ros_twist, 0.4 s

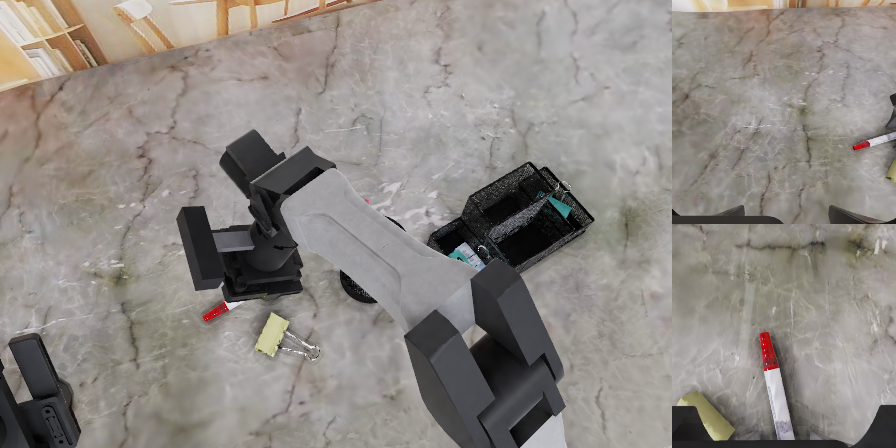R 429 15 14, -4 49 -87, 100 7 -1, 44. L 299 251 198, 71 0 -70, 0 -100 0, 74. Camera 147 1 742, 42 -12 -90, -27 -96 0

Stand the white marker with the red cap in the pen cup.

right_twist: {linear: {x: 0.003, y: 0.002, z: 0.013}, angular: {x: 0.01, y: -0.04, z: 0.02}}
right_gripper: {position: 0.000}
left_twist: {linear: {x: 0.000, y: 0.000, z: 0.000}, angular: {x: 0.00, y: 0.00, z: 0.00}}
left_gripper: {position: 0.074}
